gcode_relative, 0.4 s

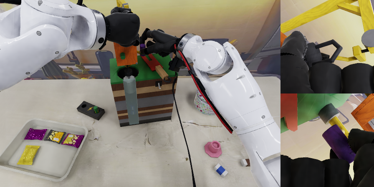R 598 -9 350, 3 93 -37, -100 3 0, 17, tips -26 -130 205, -16 -146 199, -30 -119 117, -5 -123 123, 0 -119 94. L 561 41 439, 85 14 -50, 16 -99 0, 26, tips -6 123 219, 0 151 207, -11 112 130, -3 124 111, 16 121 105. Camera 71 -10 673, 69 2 -72, -2 -100 -4

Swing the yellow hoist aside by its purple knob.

T1 G91 G1 X57.1 Y-2.9 Z-0.2 A-0.1 B0.0 C5.4 S25.3
T1 M100 (thumb) -0.2 0.6 0.2
T1 M100 (index) 0.0 0.1 -0.1
T2 G91 G1 X-0.2 Y-0.2 Z0.0 A0.0 B0.0 C-0.1 S0.0
